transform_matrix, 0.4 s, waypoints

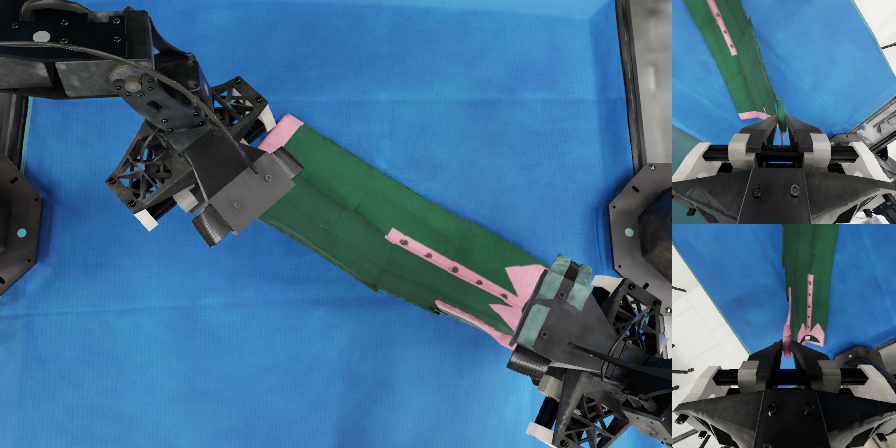R -151 -197 214, 16 27 -95, 88 -47 1, 11. L 5 113 215, -21 -13 -97, -69 73 5, 12. Camera -156 13 792, 22 -3 -98, 1 -100 3
right matrix: 0.439 0.885 0.157 -0.151 0.841 -0.466 0.275 -0.197 0.316 0.011 -0.949 0.214; gripper: 0.011
left matrix: -0.695 -0.687 -0.211 0.005 -0.675 0.725 -0.135 0.113 0.246 0.049 -0.968 0.215; gripper: 0.012

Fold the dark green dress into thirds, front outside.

right matrix: 0.268 0.960 0.079 -0.152 0.897 -0.279 0.342 -0.185 0.350 -0.021 -0.936 0.341; gripper: 0.000
left matrix: -0.451 -0.886 -0.110 -0.092 -0.856 0.464 -0.230 0.158 0.255 -0.010 -0.967 0.342; gripper: 0.000
